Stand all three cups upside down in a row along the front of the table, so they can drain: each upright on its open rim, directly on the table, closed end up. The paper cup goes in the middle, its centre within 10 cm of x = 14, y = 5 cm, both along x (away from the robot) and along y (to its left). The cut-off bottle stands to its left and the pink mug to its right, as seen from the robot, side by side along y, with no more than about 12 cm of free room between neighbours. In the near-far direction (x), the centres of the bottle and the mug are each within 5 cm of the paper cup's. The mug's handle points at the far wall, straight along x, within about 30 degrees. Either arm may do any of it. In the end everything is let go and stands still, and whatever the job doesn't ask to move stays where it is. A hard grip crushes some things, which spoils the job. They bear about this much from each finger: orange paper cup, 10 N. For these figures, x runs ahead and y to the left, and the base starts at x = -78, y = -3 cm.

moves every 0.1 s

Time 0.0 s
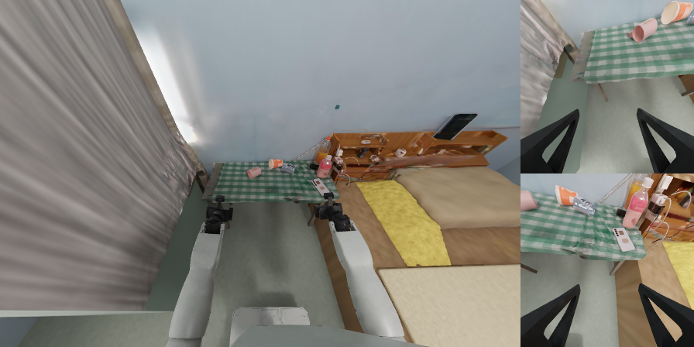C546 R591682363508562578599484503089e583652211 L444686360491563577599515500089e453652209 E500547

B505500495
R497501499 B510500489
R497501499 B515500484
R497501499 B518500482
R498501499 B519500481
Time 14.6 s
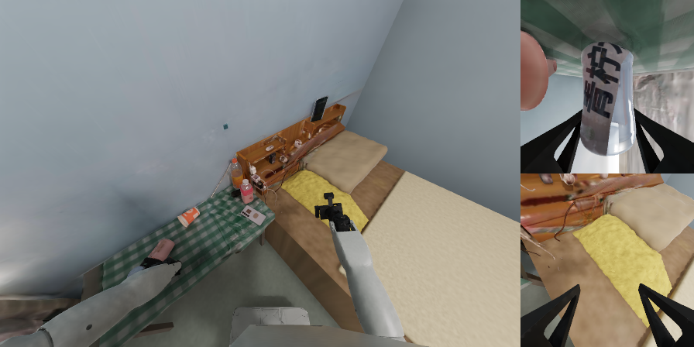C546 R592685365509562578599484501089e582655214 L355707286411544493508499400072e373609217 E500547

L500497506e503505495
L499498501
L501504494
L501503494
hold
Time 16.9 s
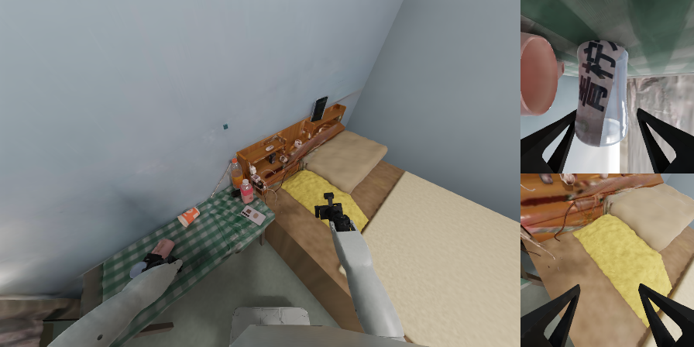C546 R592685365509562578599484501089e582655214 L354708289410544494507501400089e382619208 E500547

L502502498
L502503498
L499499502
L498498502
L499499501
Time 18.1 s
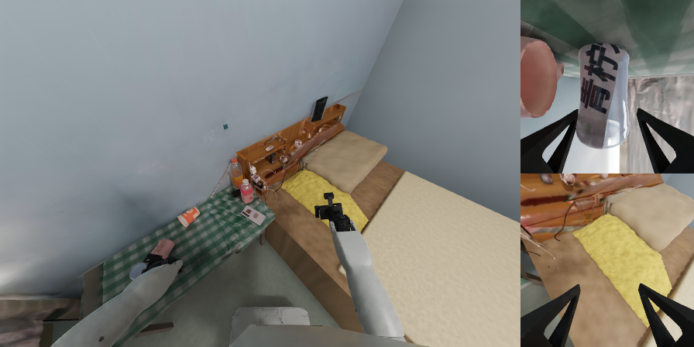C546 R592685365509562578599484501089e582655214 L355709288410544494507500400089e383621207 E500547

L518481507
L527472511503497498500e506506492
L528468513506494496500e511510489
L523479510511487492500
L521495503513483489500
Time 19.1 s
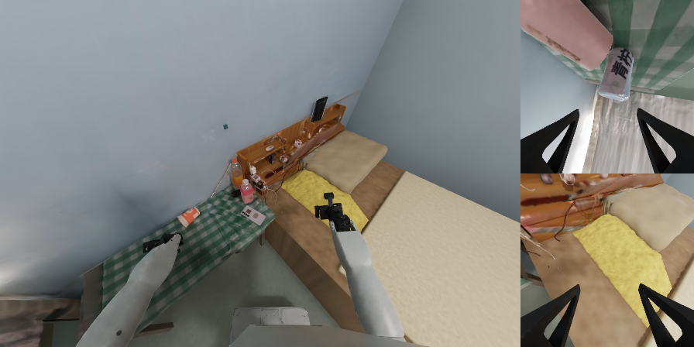C546 R592685365509562578599484501089e582655214 L367695297428566477547521414089e404637205 E500547

L509501531518471480500e589549544
L508501538519469477500e594544563
L509504543519467475500e597537581
L510507548520465472500e595528597
L512509554520464470500e590516611
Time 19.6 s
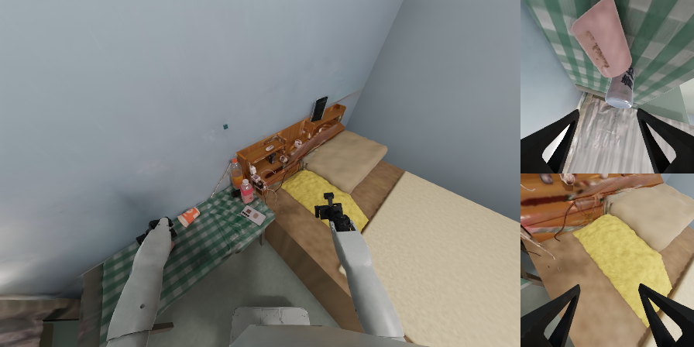C546 R592685365509562578599484501089e582655214 L365694306449581472572523435089e425648219 E500547

L514511557520465468500e581503619
L516514559519465466500e570491622
L518520558517469468500e555483615
L518525557516472469500e541476607
L519523549513479475500e531478586
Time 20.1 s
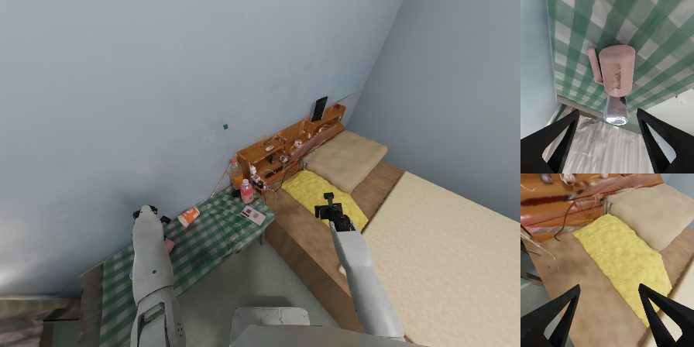C546 R592685365509562578599484501089e582655214 L363696316475593474591513460089e439649243 E500547

L520517540510485480500e523481565
L519511531507491486500e516486544
L514503521504497493500e509492524
L506498511
L500499502
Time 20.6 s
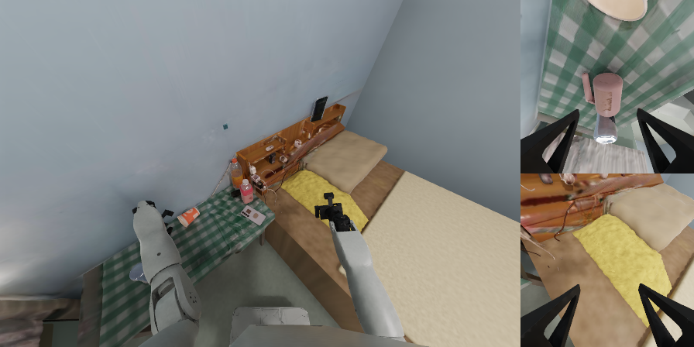C546 R592685365509562578599484501089e582655214 L368700327495598480596500473089e445645259 E500547

hold
L499498501
L499498501
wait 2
L499511497
L499522494500502500500
L500532491
L501536489e506500501
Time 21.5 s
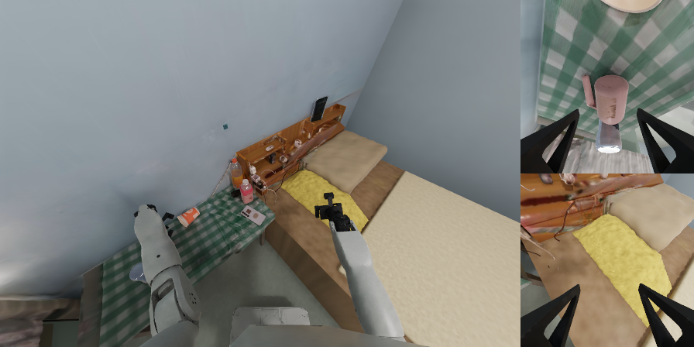C546 R592685365509562578599484501089e582655214 L366708325493598481596502471089e445645258 E500547

L501533490e506499504
L504528495
L504520501
L503516502
L500511500
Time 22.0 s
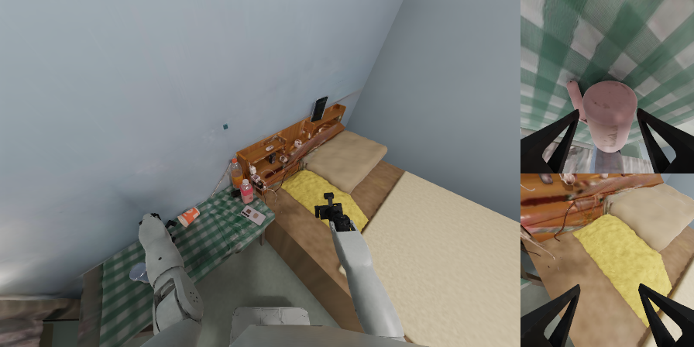C546 R592685365509562578599484501089e582655214 L366720321493598480596501471089e446645259 E500547

L501509500
L500504501
hold
L500498502501500500478
L500498502501500500478
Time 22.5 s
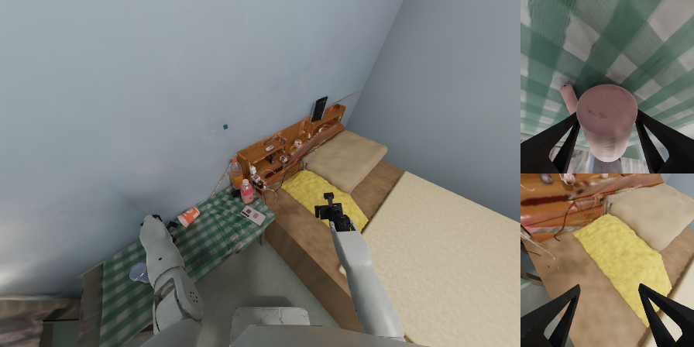C546 R592685365509562578599484501089e582655214 L367723321494598480596500471076e446645259 E500547

L500499501500500500488e503498505
L500500501500500500495e503498505
L501499502500500500495
L503500502500500500495
L501500500500500500505
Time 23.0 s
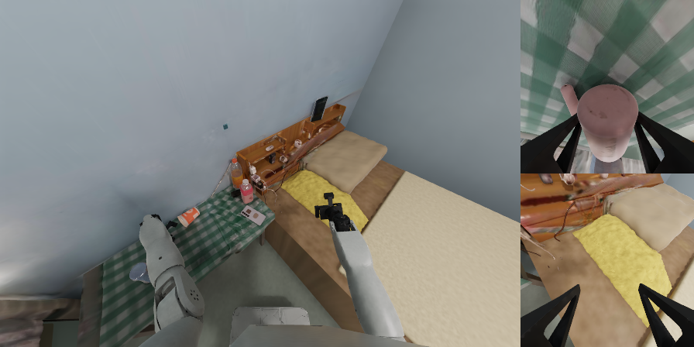C546 R592685365509562578599484501089e582655214 L366722321494598480596500471073e447644260 E500547

hold
hold
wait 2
L503482500502500499500
L506464501503501498500
L509463503513503495500
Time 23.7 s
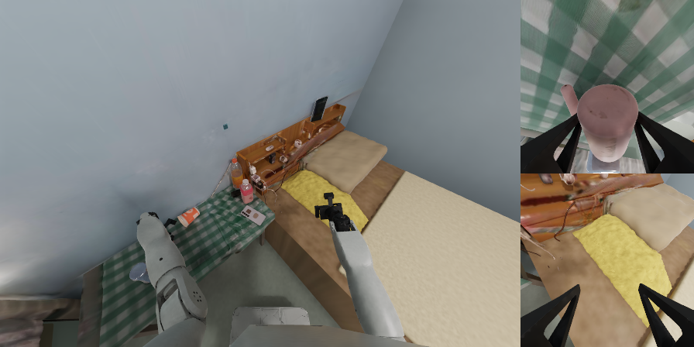C546 R592685365509562578599484501089e582655214 L368713323497599485595498470073e450645258 E500547

L512475504521504491500
L519486499524504488500
L523492495522505488500
L529492500523505487500e517510476
L530490504524504488500e514509475
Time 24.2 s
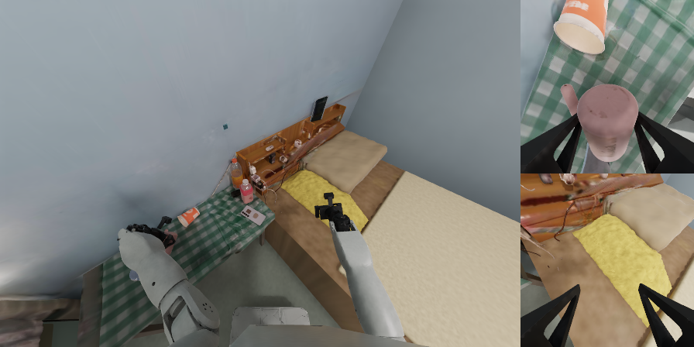C546 R592685365509562578599484501089e582655214 L379704326519594527591493460073e459649251 E500547

L531492502523505488500
L532494499522504489500
L539496503523505488500e517507473
L544496506523505487500e514508467
L542502500522505488500
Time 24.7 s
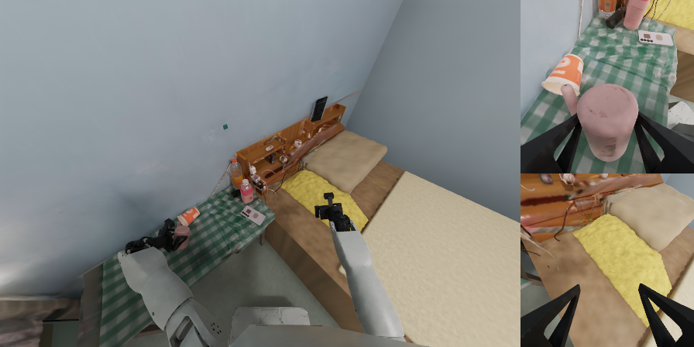C546 R592685365509562578599484501089e582655214 L397699330541568560586493449073e466652241 E500547

L536504496521504489500
L543504503523505487500e510504474
L546505507523505486500e504505471
L542511502522505488500
L532518494519504489500
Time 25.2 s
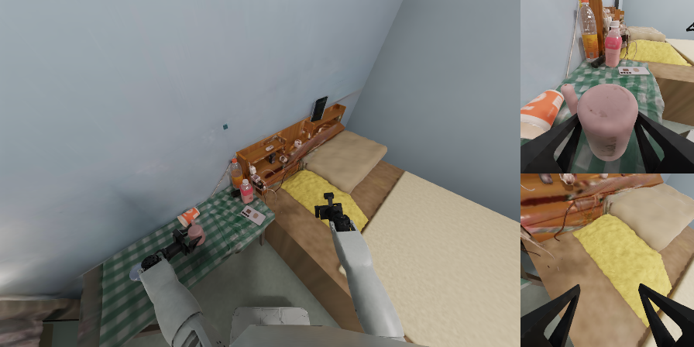C546 R592685365509562578599484501089e582655214 L416700332557530577580500441073e471653232 E500547

L531523499513503492500e493503483
L533529504508502494500e488504480
L518522499503502498500
L495512491
L492501495
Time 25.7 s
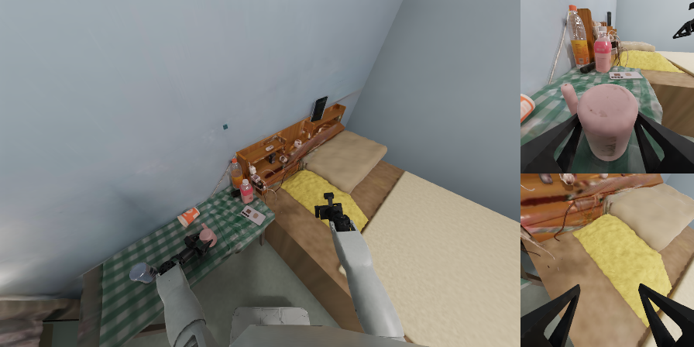C546 R592685365509562578599484501089e582655214 L427710332561517577578499438073e469654228 E500547

L495498499
L498498501
hold
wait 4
L500503499
L499506499
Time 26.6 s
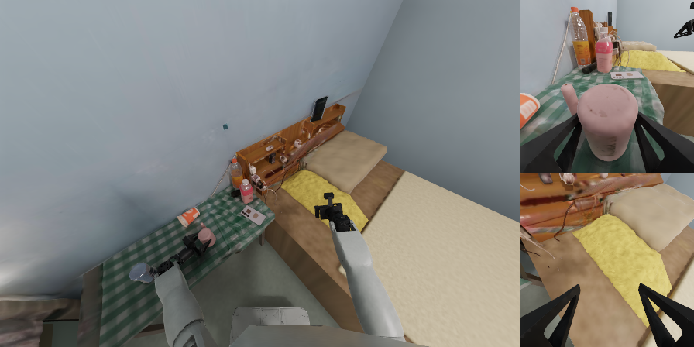C546 R592685365509562578599484501089e582655214 L426709333561517578579500438073e468654228 E500547

L499507500e486502488
L500508500e483502485
L498510496
L493510492
L498507495
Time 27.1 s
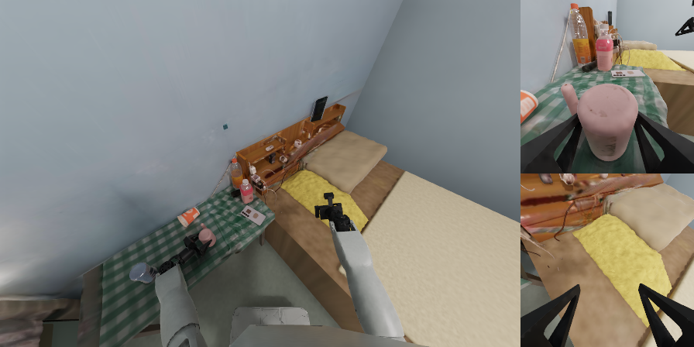C546 R592685365509562578599484501089e582655214 L425712333561517578579501438073e463655224 E500547

L500505499e490501490
L500504500e488501489
L498505495
L495505494498500501518
L499503497499500500518
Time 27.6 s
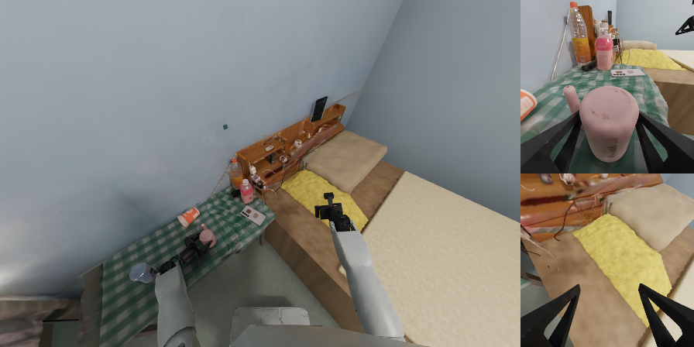C546 R592685365509562578599484501089e582655214 L425713333561517578579501438083e460655222 E500547

L500502499499500500513
Le495500494
Le495500494
L499501497
L498501497
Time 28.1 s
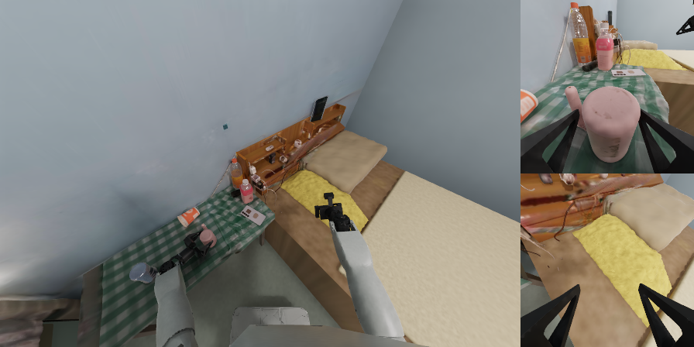C546 R592685365509562578599484501089e582655214 L425713333561517578579501438089e459655221 E500547

hold
hold
hold
hold
hold
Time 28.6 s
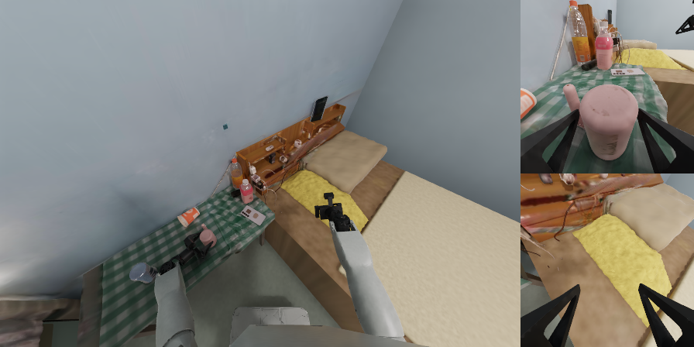C546 R592685365509562578599484501089e582655214 L425713333561517577579501438089e459655220 E500547

hold
L499486499
L498472497
L492457497499500503500
L490453496496501504500e491500471
L489466499489502511500e480499471
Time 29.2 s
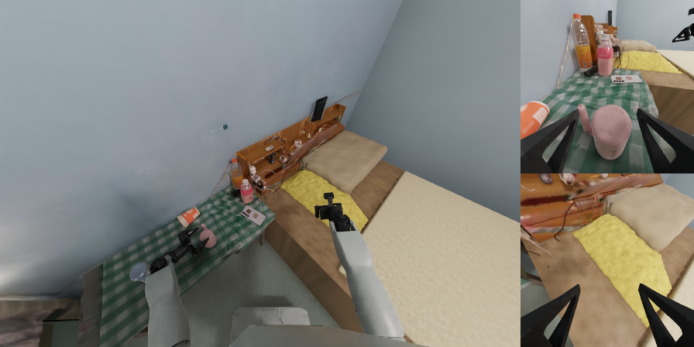C546 R592685365509562578599484501089e582655214 L424698333561524576578500437089e458655213 E500547

L486483500483503518500
L482490504480501520500
L486488510481501518500
L488488515481500518500
L485489517481500518500
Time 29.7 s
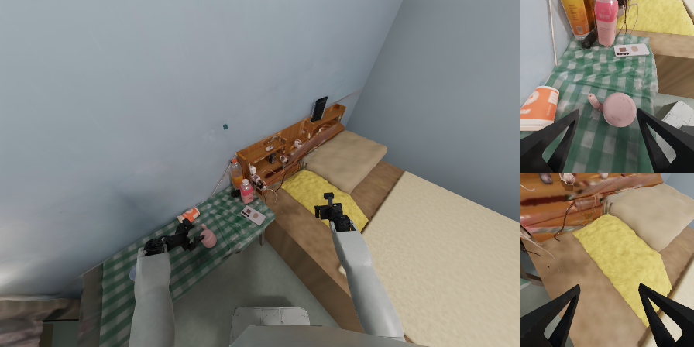C546 R592685365509562578599484501089e582655214 L418696333550563559577500436089e448654209 E500547

L482488522481499518500e460494521
L480488525481498517500e457491528
L478489528481498518500
L476489532482497518500
L476492536483497519500
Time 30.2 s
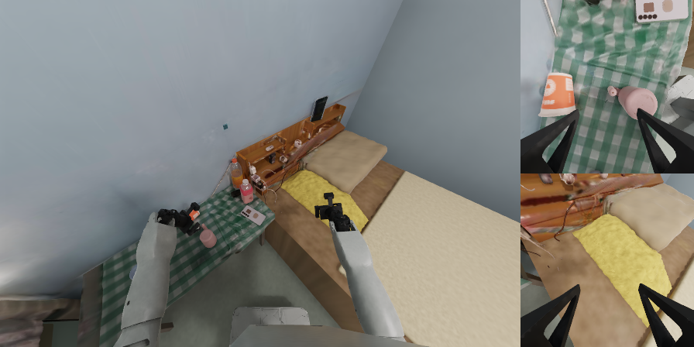C546 R592685365509562578599484501089e582655214 L410695345521594529579502438089e429649225 E500547

L475493539483497519500
L474495542484497520500
L473496545485497522500e489477569
L474500547487498525500e503479569
L477503551489499527500e514479571
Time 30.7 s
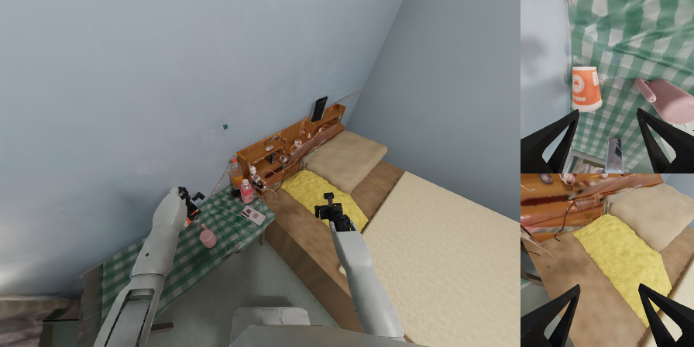C546 R592685365509562578599484501089e582655214 L400696359488599506579513440089e421642248 E500547

L484510548493501523500e524484560
L487516544498503520500e532490550
L496512529500503512500e525494530
L509506511
L507501502
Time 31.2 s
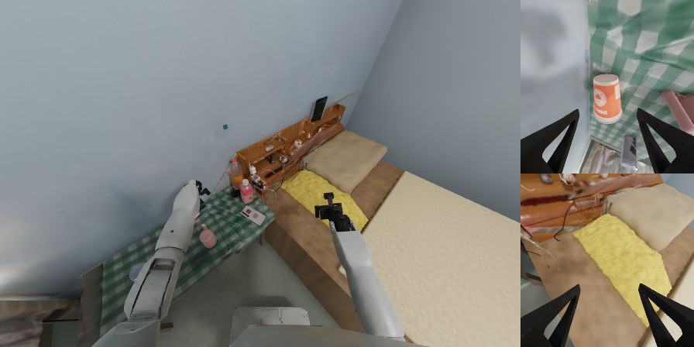C546 R592685365509562578599484501089e582655214 L397701372468595503573527437089e430638264 E500547

L499498501
L499498501
hold
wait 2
L495511499502498502500
L489522498504497504500
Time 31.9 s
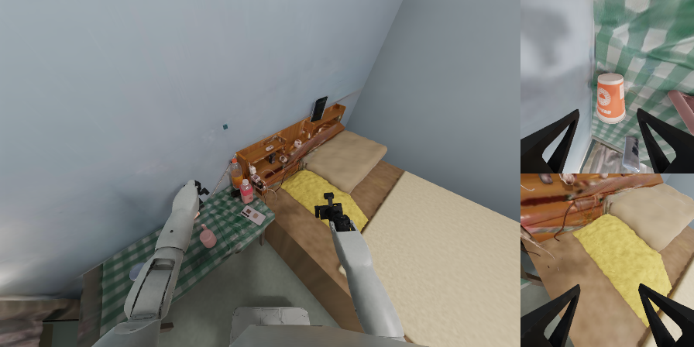C546 R592685365509562578599484501089e582655214 L393701373464593506573532439089e431638264 E500547

L488533497503497503500
L495541495500499501500e526503509
L498538497e525500514
L501532502
L503521507
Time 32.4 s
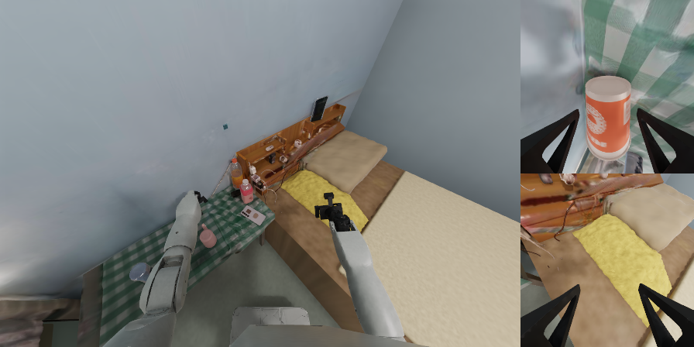C546 R592685365509562578599484501089e582655214 L388719370462592505573534440089e438638267 E500547

L497514507
L497510505
L499508503
L501505502
L502502502e507499504
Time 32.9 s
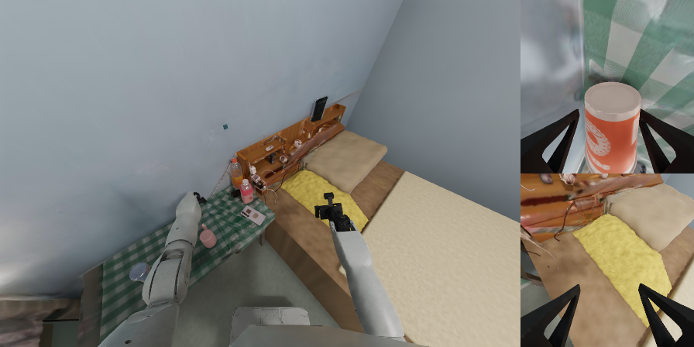C546 R592685365509562578599484501089e582655214 L385723371462592506573534441089e438636272 E500547

L504500503e507500503
L506499503
L507500503
L505500502
L502500501
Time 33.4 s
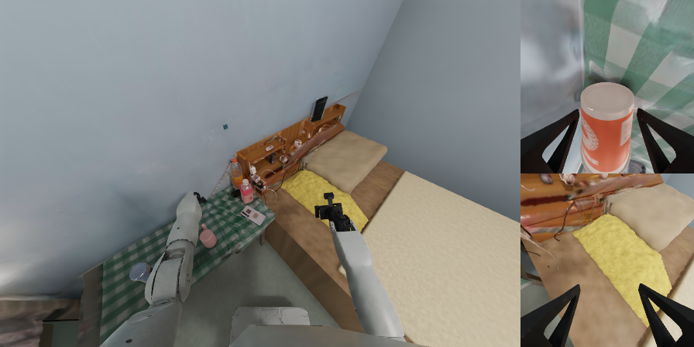C546 R592685365509562578599484501089e582655214 L385723372462592506573534441089e440636272 E500547

hold
hold
hold
hold
L500500500500500500484
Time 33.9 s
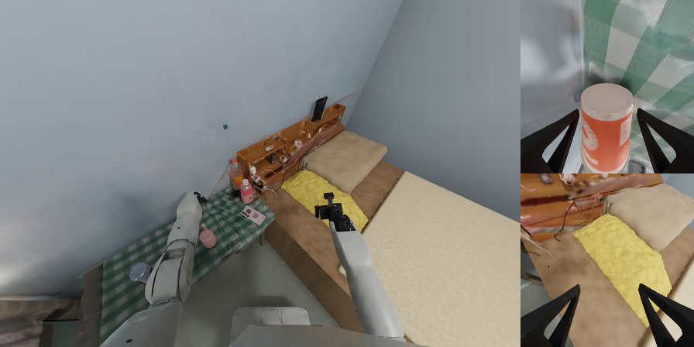C546 R592685365509562578599484501089e582655214 L386723372462592506573534441089e440636272 E500547

L500500500500500500484
L500500500500500500491
hold
hold
hold
L500500500500500500507
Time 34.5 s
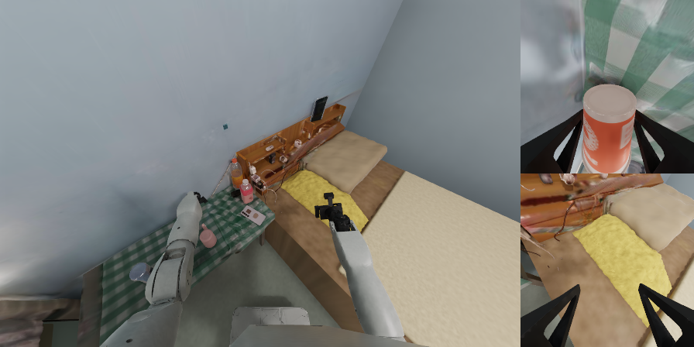C546 R592685365509562578599484501089e582655214 L386723372462592506573534441074e440636272 E500547

L500500500500500500507
L500500500500500500496
L500500500500500500494
hold
hold
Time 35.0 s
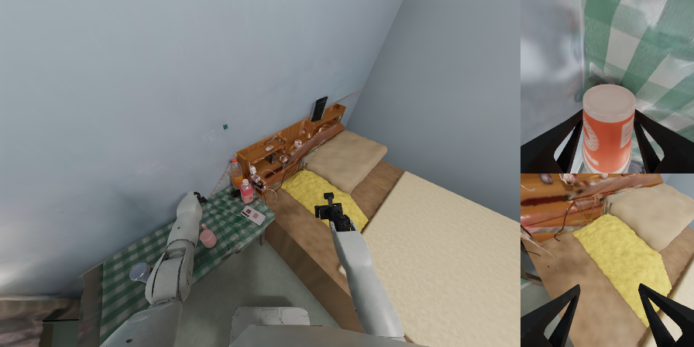C546 R592685365509562578599484501089e582655214 L386723372462592506573534441072e440636272 E500547

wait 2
L500500500500500500506
L500500500500500500506
L500500500500500500496
L500500500500500500494
hold
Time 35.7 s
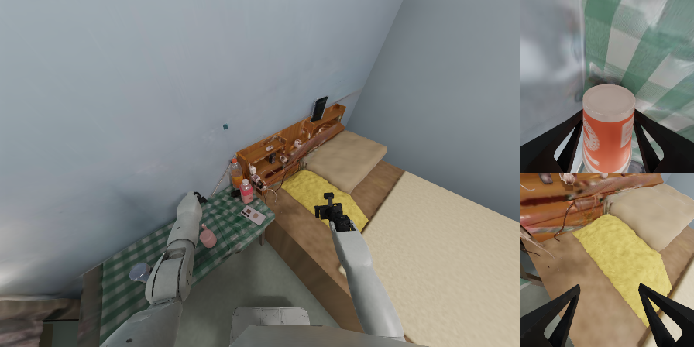C546 R592685365509562578599484501089e582655214 L386723372462592506573534441072e440636271 E500547

hold
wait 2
L503483493501499499500
L506466486503499499500
L502465483513498497500
L498480475520496493500
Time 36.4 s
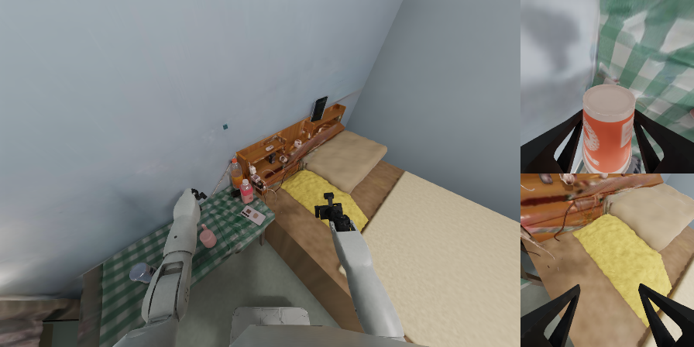C546 R592685365509562578599484501089e582655214 L390711372465593513574536444072e440641263 E500547

L498490470524494490500e525529441
L503492468525494489500e536527443
L513494469526495488500e540523446
L515495470524496489500
L510495468523496490500
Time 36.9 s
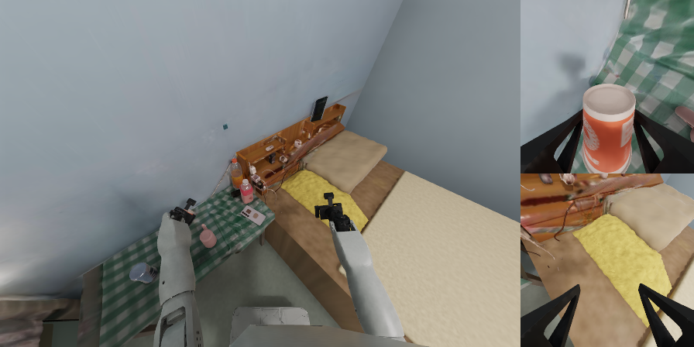C546 R592685365509562578599484501089e582655214 L388704359480582553587540471072e454653237 E500547

L505493466523495490500
L505494463523495490500
L507496462522495490500e522504452
L506498461522495490500e516502450
L503500457522496490500
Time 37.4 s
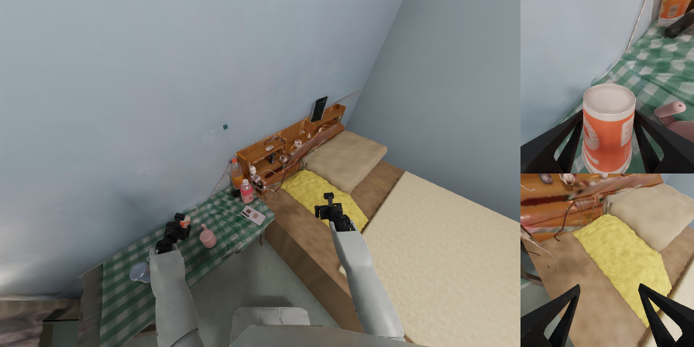C546 R592685365509562578599484501089e582655214 L391699347488559580595531492072e465655219 E500547

L496500454522495491500
L503502458522495490500e513497459
L506503462523495490500e506496459
L503505459522496491500
L495511457520494491500
